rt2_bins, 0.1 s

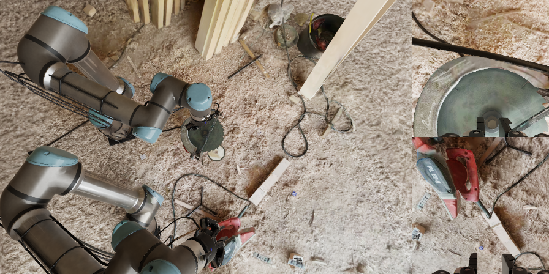R 377 -344 438, 49 -2 -87, 3 100 -1, 30. L 432 61 292, 1 -1 -100, 97 25 0, 19. Camera 370 -195 1172, 7 22 -97, 95 -30 0

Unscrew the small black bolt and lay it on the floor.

0 128 128 128 128 128 128 169 128 128 128 127 128 128 200
